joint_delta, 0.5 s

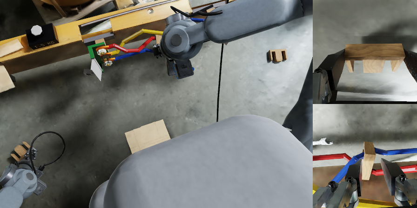R joints 34 49 -92 119 -30 -2 -60, 411 -116 311, 31 4 -95, 6 100 6, 28. L joints 62 -21 35 -83 76 11 24, 287 530 33, 43 24 -87, -47 88 1, 72. Camera 101 23 1206, 16 -6 -98, -35 -94 0

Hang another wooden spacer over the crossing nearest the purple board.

R423459465542418369563499 L503552485399447497515459
